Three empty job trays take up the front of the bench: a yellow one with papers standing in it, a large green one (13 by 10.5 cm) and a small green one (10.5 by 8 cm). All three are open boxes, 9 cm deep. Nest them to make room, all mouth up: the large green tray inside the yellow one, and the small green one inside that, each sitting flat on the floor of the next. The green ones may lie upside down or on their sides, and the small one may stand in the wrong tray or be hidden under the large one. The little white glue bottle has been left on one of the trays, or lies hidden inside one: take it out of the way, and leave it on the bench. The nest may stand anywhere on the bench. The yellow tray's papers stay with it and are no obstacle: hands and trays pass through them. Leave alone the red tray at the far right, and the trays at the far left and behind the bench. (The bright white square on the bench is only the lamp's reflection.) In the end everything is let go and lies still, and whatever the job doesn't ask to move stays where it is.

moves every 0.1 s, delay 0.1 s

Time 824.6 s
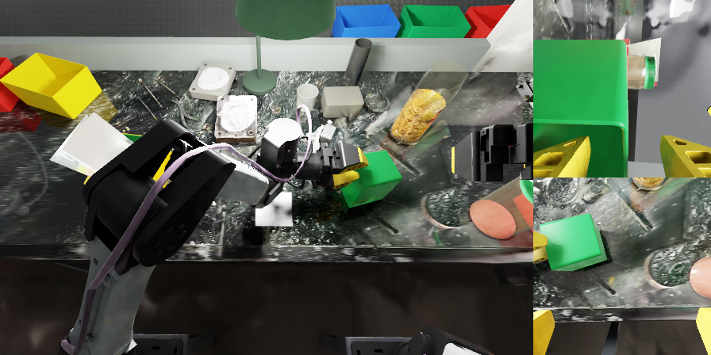C560 R582576301500588547600501499094 L551611320600508499508400503035

L499500500500500500475
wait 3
L497481500501499501498
L495461500
L481458500506496505498
L468457499512494508498
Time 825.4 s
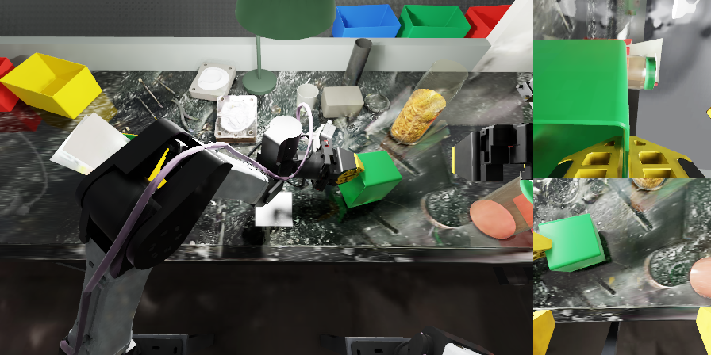C560 R582576301500588547600501499094 L551609320599510499510401505003

L467465500515494507498
L462474504516493509498
L459482504517492511498
L462486500515493511498
L460480500518494511498
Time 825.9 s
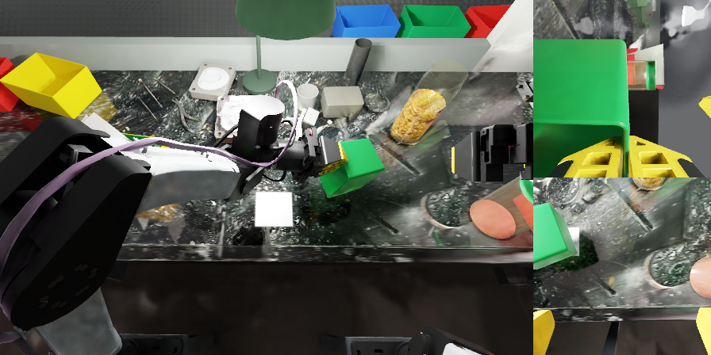C560 R582576301500588547600501499094 L538601319597522509523403494003

L459477500520495512498
L464481500517496510498
L463483499516498512498
L462486497516500515498
L458487495516501518498
